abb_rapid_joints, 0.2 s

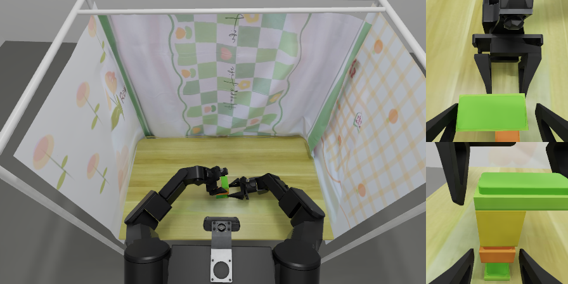R joints -41 23 59 -52 -2 62 -38, 416 -40 52, -10 97 -24, 99 11 0, 47. L joints 36 -19 -45 80 41 -46 -51, 426 -13 115, 9 -70 -71, -99 -12 -1, 80. Camera -99 4 1249, 56 3 -83, 2 -100 -2
T_ROB_R: MoveAbsJ [-40.6,23.1,59.4,-52.4,-2.2,61.9,-37.6], vmax, fine, tool0;
T_ROB_R: g_MoveTo 46.9;
T_ROB_L: MoveAbsJ [35.5,-19.2,-45.3,80.3,41.5,-45.6,-51.3], vmax, fine, tool0;
T_ROB_L: g_MoveTo 79.5;

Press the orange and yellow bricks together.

T_ROB_R: MoveAbsJ [-41.3,25.4,59.7,-52.8,-1.3,63.0,-39.9], vmax, fine, tool0;
T_ROB_R: g_MoveTo 48.8;
T_ROB_L: MoveAbsJ [35.7,-21.6,-44.2,83.8,44.5,-45.5,-53.3], vmax, fine, tool0;
T_ROB_L: g_MoveTo 80.7;
